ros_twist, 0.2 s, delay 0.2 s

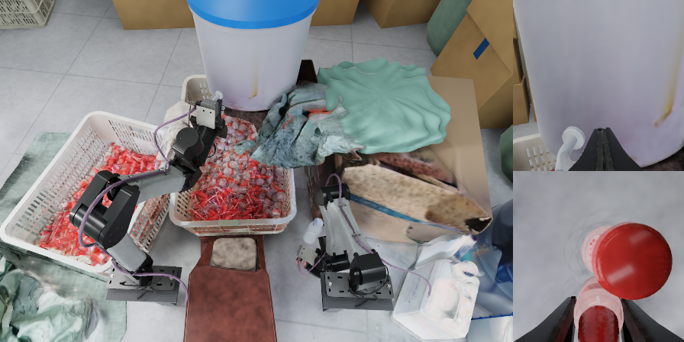R 137 -240 46, 16 35 -92, 91 -41 1, 29. L 444 114 667, 94 -28 17, -28 -96 0, 0. Camera -164 -1 1324, 50 0 -86, 3 -100 2

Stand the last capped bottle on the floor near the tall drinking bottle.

right_twist: {linear: {x: 0.000, y: 0.000, z: 0.000}, angular: {x: 0.00, y: 0.00, z: 0.00}}
right_gripper: {position: 0.000}
left_twist: {linear: {x: -0.002, y: 0.000, z: 0.002}, angular: {x: 0.00, y: 0.00, z: 0.00}}
left_gripper: {position: 0.000}
